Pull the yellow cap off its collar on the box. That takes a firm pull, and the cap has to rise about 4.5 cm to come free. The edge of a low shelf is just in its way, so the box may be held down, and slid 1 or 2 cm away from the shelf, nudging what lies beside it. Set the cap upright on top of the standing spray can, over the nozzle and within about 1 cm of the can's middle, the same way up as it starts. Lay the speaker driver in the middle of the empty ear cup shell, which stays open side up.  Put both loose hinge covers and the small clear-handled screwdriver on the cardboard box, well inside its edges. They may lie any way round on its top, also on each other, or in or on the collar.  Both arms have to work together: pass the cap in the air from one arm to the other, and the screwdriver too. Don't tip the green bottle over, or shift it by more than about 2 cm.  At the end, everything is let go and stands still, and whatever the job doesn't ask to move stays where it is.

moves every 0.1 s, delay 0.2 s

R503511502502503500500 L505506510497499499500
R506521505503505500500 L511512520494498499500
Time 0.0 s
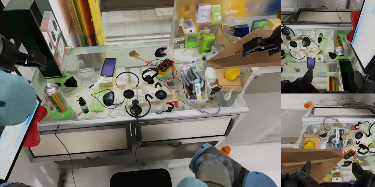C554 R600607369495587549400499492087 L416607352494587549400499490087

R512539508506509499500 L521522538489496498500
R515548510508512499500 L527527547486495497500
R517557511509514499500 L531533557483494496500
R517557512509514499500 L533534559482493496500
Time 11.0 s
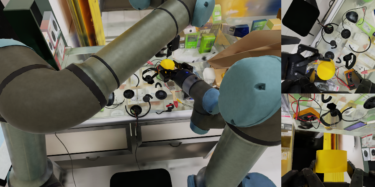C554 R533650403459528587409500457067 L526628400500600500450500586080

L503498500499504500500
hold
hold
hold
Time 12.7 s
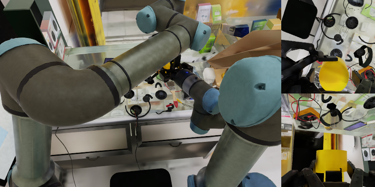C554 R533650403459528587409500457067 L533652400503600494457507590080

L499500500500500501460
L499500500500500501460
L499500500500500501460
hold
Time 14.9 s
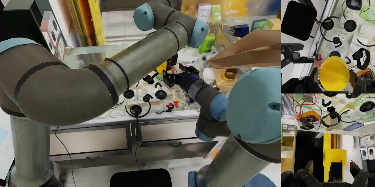C554 R538648392460530587409499458079 L526649401502600493456507589068

R494548495470512490487 L425488502500477499490
R485552500466514490500 L422492501500475500490
R480549502464515491500 L422492501501474500490
R469543505464517494500 L421493500501474500490
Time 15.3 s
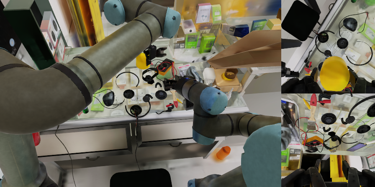C554 R537662389475560576405498470050 L503645402504600494436507576068

R462538507464519496500 L420493499501473500490
R455534510465520497500 L421495495500473500490
R453533510464520498500 L421497493500472500490
R461541508468516499500 L422500488501471499490
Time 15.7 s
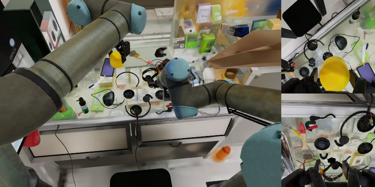C554 R523679392496592540400497497050 L470643402505600496412507547068

R470548505471512500500 L423501485501470499490
R485546502481506500500 L425504480501470500490
R493537501487503501500 L425505478500469500490
R500521498495501501500 L426508475500468500490
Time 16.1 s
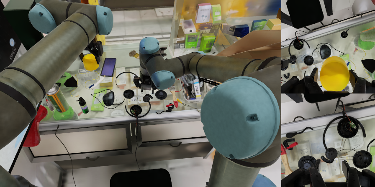C554 R511694395501600504401500514050 L441644397507600499401507512068

R500509499 L426508474501467500490
L431510474501471500490
L433510475501474500490
L449511481500484500490
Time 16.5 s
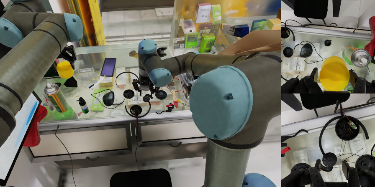C554 R511699394500600500401500515050 L418647389507600501403507476068

L463511485500491500490
L483506493
L492503497
hold
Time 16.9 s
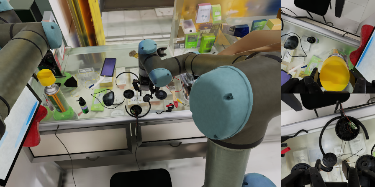C554 R511699394500600500401500515050 L399651382506600502410507458068

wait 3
R501504500 L500503500
R501508501500502500500 L500507500
R502512501 L500511500
R502510501500503500500 L500509500
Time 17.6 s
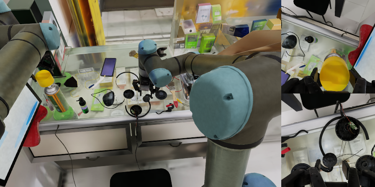C554 R511699394500600500401500516050 L399652382506600503410507458068

R502510500 L500509499
R501510500 L500509499
R501513500 L501512499
R501510500 L500508500
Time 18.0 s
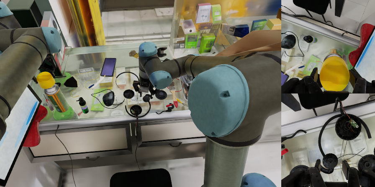C554 R511702394499600501402499518050 L399655382506600503410507458068

R501510500 L501509499
R501510500 L500509499
R501512500 L501512499
R501509500 L500508500
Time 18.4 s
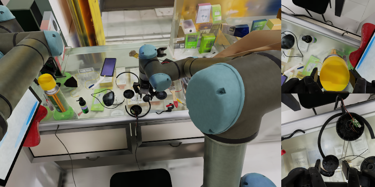C554 R511706394499600501402499518050 L399658382506600503410507458068

R501506500 L501509500
R501503500 L501510500
R501503500 L501512499
R501502500 L500508499
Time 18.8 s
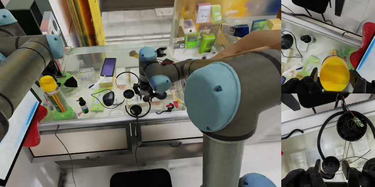C554 R511708394499600501402499518050 L399662382506600503410507458068

L500504499
hold
hold
hold
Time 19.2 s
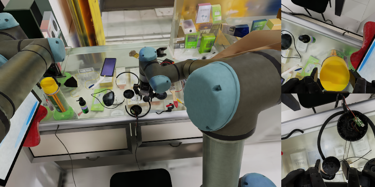C554 R511708394500600500402499518050 L399663382506600503410507458068

R500500500499501499460 L501501500
R500500500499501499460 L501502500
R500500501500500500460 L500502500500500500516
R500500500501499500461 L500501500500500500516
R500500500500500500461 L500500500500500500516
